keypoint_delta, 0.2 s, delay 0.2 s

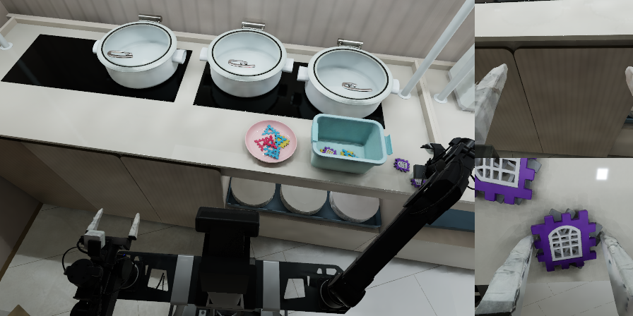R 657 873 453, 11 96 26, 98 -7 -17, 58. L -336 782 281, 8 6 100, 99 6 -9, 99. Camera 894, 1 85 52, 100 -1 0

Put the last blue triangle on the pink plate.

R479441489517500512516489511
